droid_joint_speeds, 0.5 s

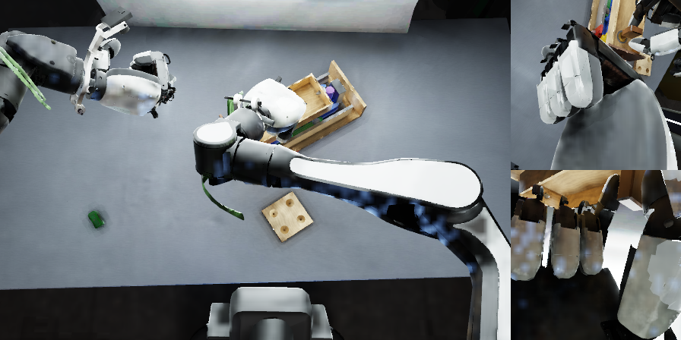R joints -14 -110 84 -62 -98 52, 470 29 120, 38 46 -80, -64 76 13, 20, tips 38 95 68, 40 50 74, 25 72 4, 39 72 -9, 55 69 -26. L joints 14 -69 110 -57 78 -120, 580 226 176, 60 14 -79, -41 -79 -45, 89, tips 21 -129 72, 28 -14 77, 17 -69 6, 32 -69 -7, 46 -70 -20. Camera 155 8 867, 29 2 -96, 0 -100 -2

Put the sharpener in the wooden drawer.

[0.30, 0.34, -0.29, 0.28, 0.34, -0.39, 0.69, 0.000, 0.003, 0.001, 0.000, -0.002, 0.001, 0.000, 0.000, 0.000, 0.000, 0.000, 0.000, 0.000, 0.000, 0.000, -0.19, 0.03, 0.07, 0.15, 0.17, -0.06, 0.03, 0.000, 0.000, 0.000, 0.000, 0.000, 0.000, 0.000, 0.000, 0.000, 0.000, 0.000, 0.000, 0.000, 0.000, 0.000]
